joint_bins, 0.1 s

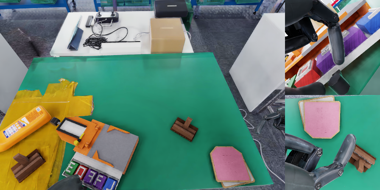R joints -26 -79 18 -104 -46 57 14, 291 -343 354, -47 53 -70, 88 31 -35, 62, tips 90 120 71, 58 149 148, 33 95 74, 11 104 76, -11 113 68. L joints -17 48 -70 -100 -78 8 -5, 220 193 40, 33 -14 -93, -6 98 -17, 25, tips 47 -127 87, 4 -131 147, -10 -96 73, -31 -98 75, -50 -97 68. Camera 153 -23 734, 59 -2 -81, -2 -100 1

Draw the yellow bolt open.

128 128 128 128 128 128 128 150 128 128 128 128 128 128 128 128 128 128 128 128 128 128 128 122 132 132 121 135 121 123 78 128 128 128 128 128 128 128 128 128 128 128 128 128 128 128
